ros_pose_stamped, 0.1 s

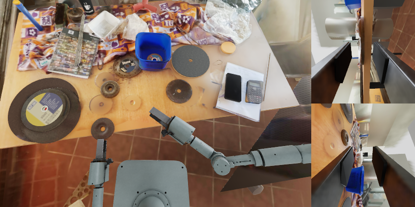R 480 0 146, 59 80 -7, 10 2 99, 32. L 365 248 5, 100 7 -4, -4 -1 -100, 36. Base. Head 0 70. Camera 304 3 754, 34 -2 -94, 1 -100 2
right_pose: {position: {x: 0.4801, y: 0.0001, z: 0.1463}, orientation: {x: 0.254, y: 0.687, z: 0.654, w: 0.190}}
right_gripper: {position: 0.0324}
left_pose: {position: {x: 0.3653, y: 0.2479, z: 0.0047}, orientation: {x: -0.531, y: 0.489, z: -0.473, w: 0.505}}
left_gripper: {position: 0.0360}
base: {forward: 0.0000, left: 0.0000, turn_left: 0.000}
head: {pan: -0.001, tilt: 1.221}

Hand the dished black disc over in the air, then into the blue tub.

right_pose: {position: {x: 0.4801, y: 0.0000, z: 0.1463}, orientation: {x: 0.255, y: 0.687, z: 0.654, w: 0.190}}
right_gripper: {position: 0.0314}
left_pose: {position: {x: 0.3867, y: 0.2575, z: 0.0040}, orientation: {x: -0.527, y: 0.490, z: -0.471, w: 0.510}}
left_gripper: {position: 0.0350}
